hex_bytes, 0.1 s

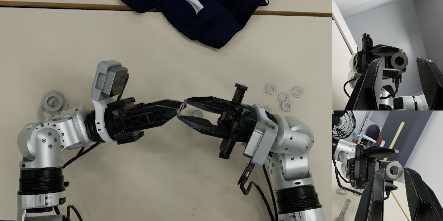R 31 519 67, -91 -37 17, 32 -41 85, 18. L 11 520 69, 92 -37 15, -32 -90 -30, 35. Camera 683, 0 99 13, 100 0 0

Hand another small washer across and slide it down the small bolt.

800800800800800800FFF8008058017F6801800FFF
